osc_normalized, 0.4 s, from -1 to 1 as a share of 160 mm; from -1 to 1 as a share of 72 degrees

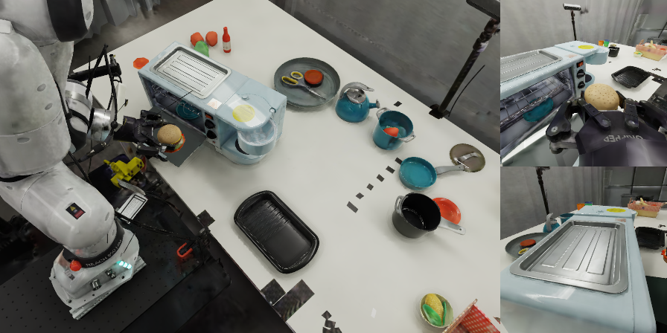R 315 140 158, 73 -56 -39, -61 -80 0, 71. Camera 78 -449 971, 35 38 -86, 74 -68 0

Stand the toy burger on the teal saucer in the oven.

[0.133, 0.419, -0.175, 0.001, -0.001, 0.325, 0.29]
